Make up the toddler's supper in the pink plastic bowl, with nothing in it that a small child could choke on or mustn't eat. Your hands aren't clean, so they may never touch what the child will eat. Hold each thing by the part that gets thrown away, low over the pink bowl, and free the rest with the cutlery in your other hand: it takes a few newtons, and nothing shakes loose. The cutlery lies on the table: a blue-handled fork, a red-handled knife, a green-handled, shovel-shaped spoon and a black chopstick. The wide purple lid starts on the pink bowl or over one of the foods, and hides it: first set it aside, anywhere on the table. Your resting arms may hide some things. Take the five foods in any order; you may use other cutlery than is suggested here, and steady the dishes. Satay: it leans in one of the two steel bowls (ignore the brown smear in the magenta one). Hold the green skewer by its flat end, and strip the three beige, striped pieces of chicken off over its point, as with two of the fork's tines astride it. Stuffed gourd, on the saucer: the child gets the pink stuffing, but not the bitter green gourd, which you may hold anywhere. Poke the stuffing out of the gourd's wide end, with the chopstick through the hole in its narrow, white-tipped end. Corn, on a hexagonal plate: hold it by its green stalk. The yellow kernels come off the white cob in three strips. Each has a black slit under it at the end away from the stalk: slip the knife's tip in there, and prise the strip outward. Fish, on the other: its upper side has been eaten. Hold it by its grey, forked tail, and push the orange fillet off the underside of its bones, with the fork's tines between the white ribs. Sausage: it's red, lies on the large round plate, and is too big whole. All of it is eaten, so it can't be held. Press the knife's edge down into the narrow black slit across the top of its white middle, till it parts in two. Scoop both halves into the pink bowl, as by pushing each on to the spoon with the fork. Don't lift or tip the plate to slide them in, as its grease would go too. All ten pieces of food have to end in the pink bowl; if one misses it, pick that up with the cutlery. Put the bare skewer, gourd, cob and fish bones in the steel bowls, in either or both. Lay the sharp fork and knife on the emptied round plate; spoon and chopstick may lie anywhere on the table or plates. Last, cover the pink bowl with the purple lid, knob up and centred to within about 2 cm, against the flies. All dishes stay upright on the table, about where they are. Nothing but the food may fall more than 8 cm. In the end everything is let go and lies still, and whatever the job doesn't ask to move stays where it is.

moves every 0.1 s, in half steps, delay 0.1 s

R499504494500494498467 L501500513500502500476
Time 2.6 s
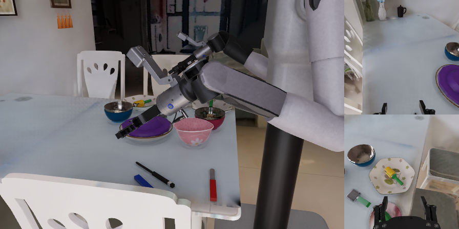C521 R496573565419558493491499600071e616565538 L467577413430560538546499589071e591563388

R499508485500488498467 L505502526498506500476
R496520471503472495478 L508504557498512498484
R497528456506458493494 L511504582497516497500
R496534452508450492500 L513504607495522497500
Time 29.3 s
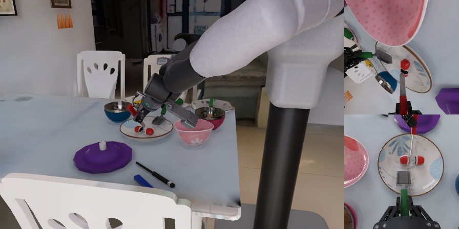C521 R492592498475582449410500544016e580543567 L468586461460556572468565431015e537506361

L515516467
L507524487e509516496
L502516498e502514500
L500504500
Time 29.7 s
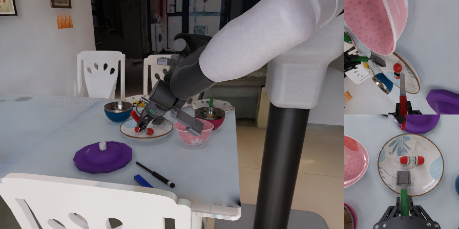C521 R492592498475582449410500544016e580543567 L471588455460556572468565431015e541506357

hold
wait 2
R495508497 L490504506
R489518494500500498490 L484510509
R486526491 L488516508
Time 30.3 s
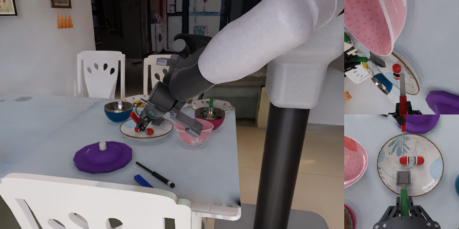C521 R491593498475582449410500544016e580544566 L470590455460556572468565431015e541507358

R482526488503500497490 L495520503
R487520487 L500514500
R489510483 L500506498
R493508486
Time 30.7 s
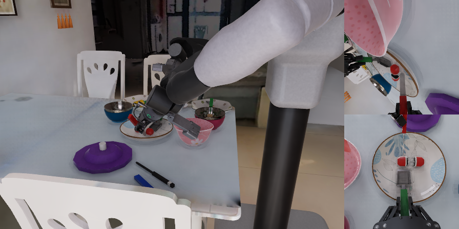C521 R488598495476583450410501545016e576544563 L469592456460556572468565431015e539508360

R494506489
R497504493 L505502507
L509502516
L513500523
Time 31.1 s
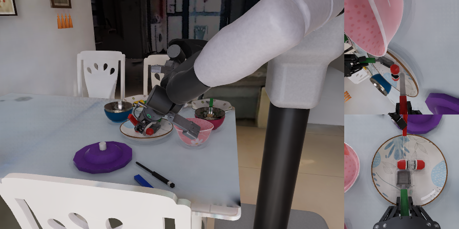C521 R487598493476583450410501544016e575545561 L469592457459556572468565431015e539508360

L515498526
L515498526
L514498528
L513498525
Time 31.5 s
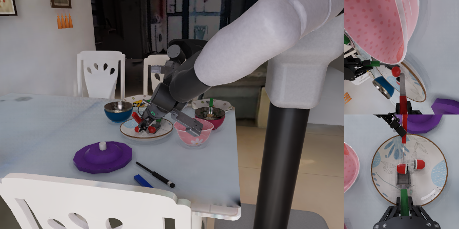C521 R487599493476583450410501545016e575545561 L471592462459556572468565431015e538509361

L513496523
L509498514
L503498507
R500496502493500505490 L497488495
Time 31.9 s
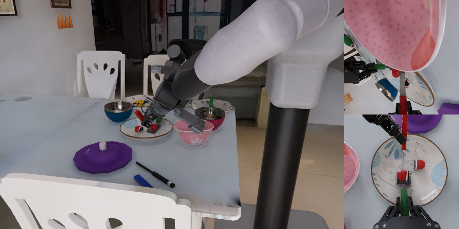C521 R487599493476583450410501544016e576545561 L473591465460556572468565431015e537509362

R501490504486500507490 L496476491
R506484511475502511490 L489456483
R507476514466502515490 L488444481
R509484516473502512490 L485448482
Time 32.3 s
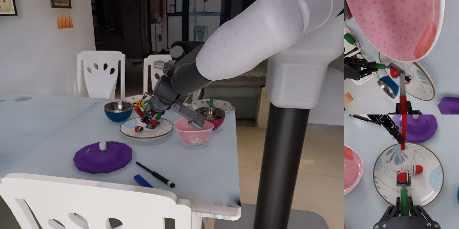C521 R487595493471574439410500544016e580547563 L473586463460557572468565431015e539507360

R507492514482502506490 L489460485
R505496505491500502490 L494478490
R501500506 L497492497
hold
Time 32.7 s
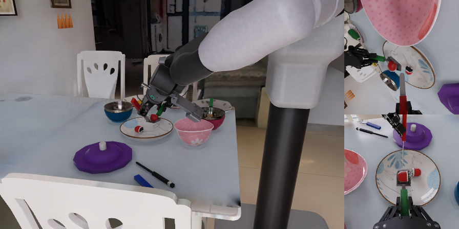C521 R488593495467565432410501544016e586549564 L471580461460556572468565431015e541504357

hold
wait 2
R507490497500494500490 L490502500500504498490
R514482491500488500490 L481506502500510498490
R529462480502474500490 L456512505500520502490
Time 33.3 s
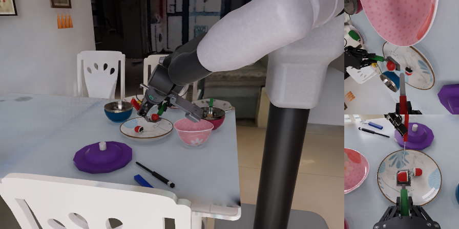C521 R489592495469565431409502542016e586548565 L471580461462557573467566432015e539504359

R545446471504462501490 L439520507500528502490
R543442471505460503490 L436530504500524502490
R539448472505462503490 L444536502498522502490
R546468467505458503490 L463536500498516500490
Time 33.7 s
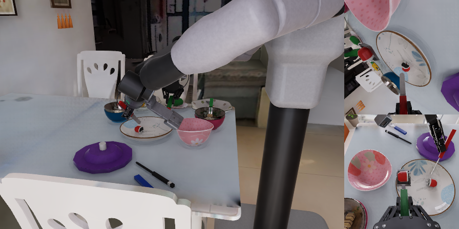C521 R497584490485566427402502521016e582544567 L461583463474555579455566439015e532506367

R553484462503452503490e451458508 L474530498498508500490
R556494459506450499490e446456503 L488520497
R553500471510450500490 L498510500
R537498471519464506490 L502506498
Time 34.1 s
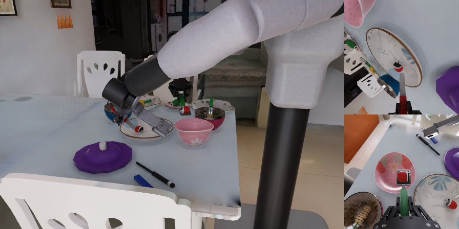C521 R510580482513569429401501483016e572536567 L455588463480556580451565442015e526509376

R526500477529476508490 L502506498
R516494481542486513490e447438497 L502504498
R507496487555494518490 L502504500
R506490483555494522490 L502504500
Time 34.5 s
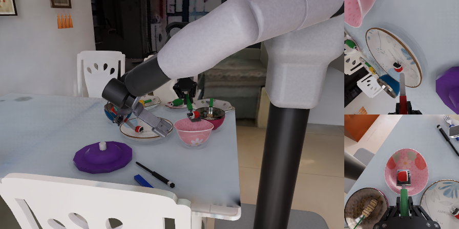C521 R514581479517585451404502470016e562527565 L455588463480556580451565442015e526509376

R509488475549494519490 L502504498
R509490477547496518490 L502504498
R505488479549496519490 L502504498
R504490482538496514490e443412432 L502504498
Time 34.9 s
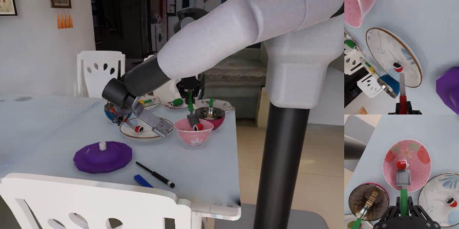C521 R515580476507598480404501470016e550515558 L455588463480556580451565442015e526509376

R501492488526494512490 L502502498
R496496499515498507490
hold
hold
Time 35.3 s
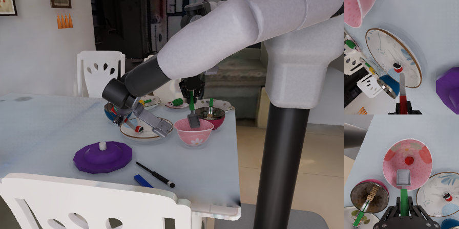C521 R516578473500600500405500468016e542502548 L456588463480556580451565442015e526509376

hold
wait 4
R500486500
R500472500
R493460503496502499490
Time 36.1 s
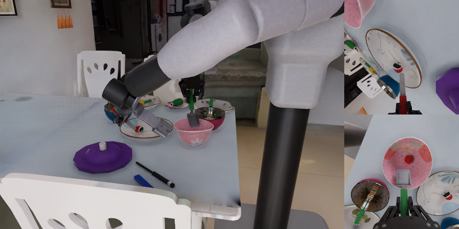C521 R516577474500600501405500469016e542501548 L456588463480556580451565442015e526509376

R488452508494506501490
R468464524485518503490e519474543
R453478537477528503490e531492562
R439492554475536503490
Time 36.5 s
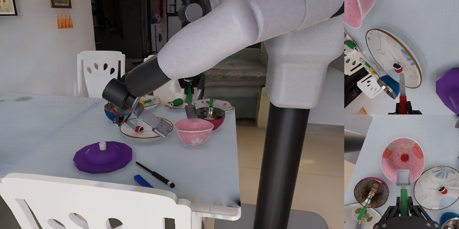C521 R513570476499600493403498476016e544497553 L456588463480556580451565442015e526509376

R439500554471540502490
R451512547473534500490
R463518539480526500490e536524541
R461538539478528499490e537534537
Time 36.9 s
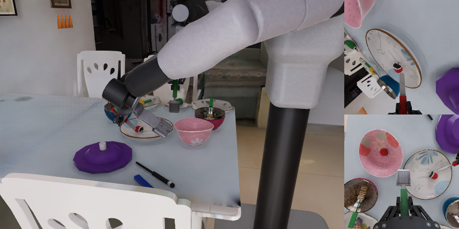C521 R501570485494597476400494501016e553503565 L456588463480556580451565442015e526509376

R449554548475532501490
R445574556471540500490
R440582559467544499490
R449578554470538498490
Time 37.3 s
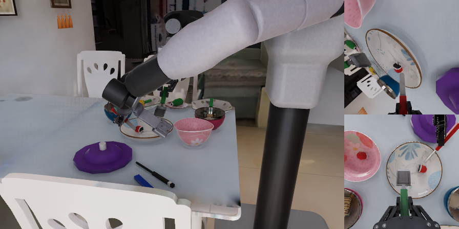C521 R489580494484591461404494526016e560513571 L456588463480556580451565442015e526509376

R457568548476532499490
R473544531484522499490
R485528521490514498490
R490510508494506501490
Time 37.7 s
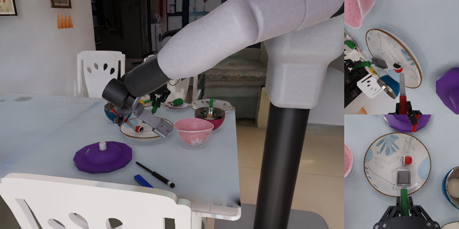C521 R482592502477584452410501544016e566522573 L456588463480556580451565442015e526509376

R495502503
hold
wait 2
R495510495 L500510500
R492524490 L500518500
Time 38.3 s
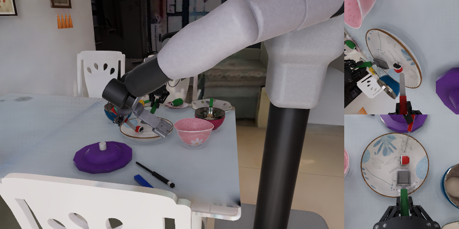C521 R481593502476583451411501546016e567523573 L456588463480556580451565442015e526509376

R492528482 L500522500
R494524480 L500520500
R494516480 L500512500
R494512482 L500506500
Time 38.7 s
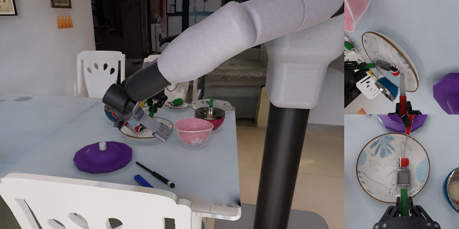C521 R479597500475583450411501546016e565525570 L456592463481556580451565442015e526511377

R496506489 L502500509
R501504496 L506500518
L511498525
L512496529
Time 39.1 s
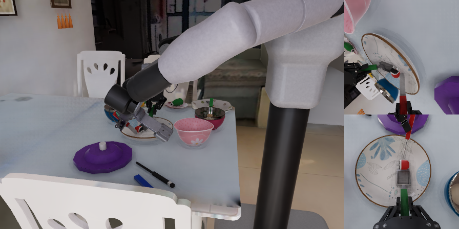C521 R478598498475583450411501546016e564526568 L457593464481557580451565442015e526511377

L512494529
L512494529
L511494527
L509494524
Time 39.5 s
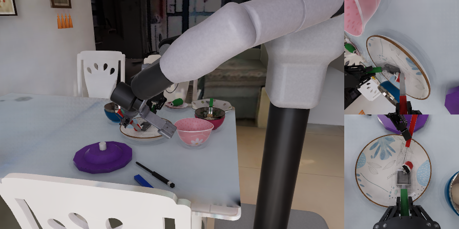C521 R478598498475583450411501546016e564526568 L460592469481557580451565442015e526511377

L505496515
L500496508
R500496502495500505490 L494484499
R502490502488500508490 L491472494
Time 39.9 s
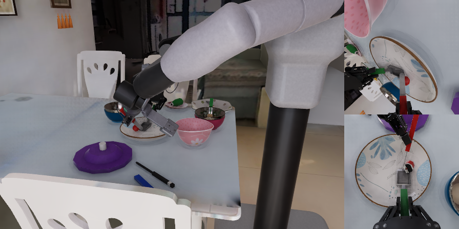C521 R478598498475583450411501546016e565526569 L461592471481557580451565442015e526511377

R504480509475500511490 L487454487
R505472513466500517490 L485444482
R506482518473502512490 L485448484
R505490513482502506490 L487460487
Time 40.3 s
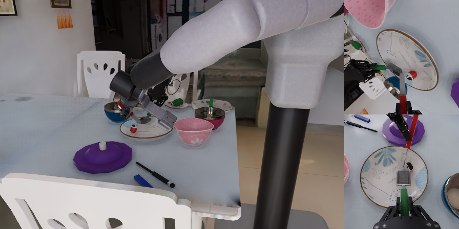C521 R479594499468570436411500545016e571528573 L460584469481557580451565442015e527507374

R501494504491502504490 L491478494
R499498504 L494490499
L498496502
R498494500 L498496500
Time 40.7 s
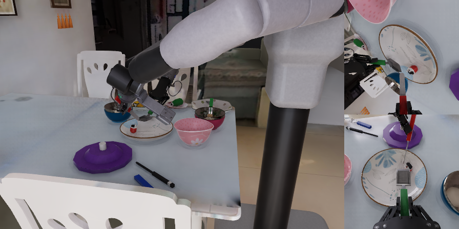C521 R479594499466565432411500546016e574529574 L459580467481557580451565442015e527505373

R498496502
R498496502
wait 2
R500496500505504497490 L485502493498498500490
R500496498510508494490 L472506486498496502490
R502490492520516492490 L461518481497494503490
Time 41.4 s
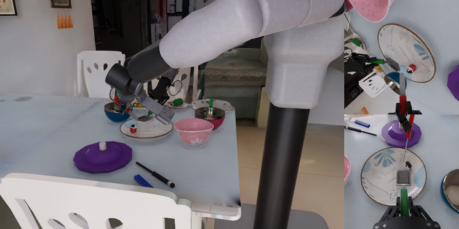C521 R479594500465567435412501548016e574529574 L457580466480557580451565441015e527506374

R505486489531524488490 L460530477495494503490
R504488480527520489490 L477542485
R501492476520516492490 L493550494
R498514481511508496490 L504544501
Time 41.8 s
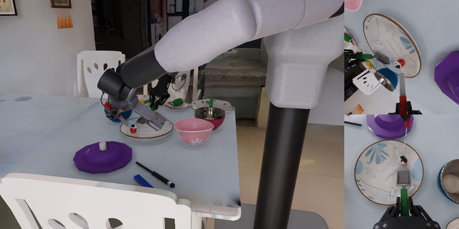C521 R480593499462581456421497562016e571528573 L450585463476558578452563439015e525508377

R494526480504500499490 L504534501
R492528488 L502518500
R493518486 L502510498
R493510486 L502504500
